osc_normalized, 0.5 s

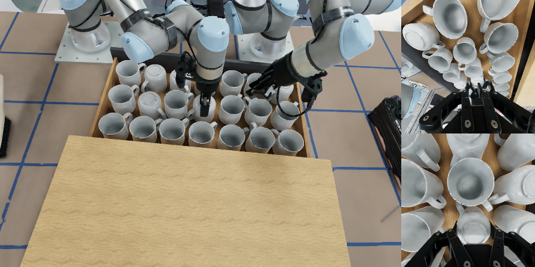R 360 84 71, 0 0 -100, -100 9 0, 73. L 385 217 200, -23 -45 -86, 90 -44 -1, 27. Camera 878 14 795, -49 7 -87, 2 100 7

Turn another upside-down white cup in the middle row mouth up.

[-0.001, 0.000, 0.179, 0.000, 0.000, 0.000, 0.24, 0.060, -0.074, 0.084, -0.271, -0.021, -0.137, 0.40]
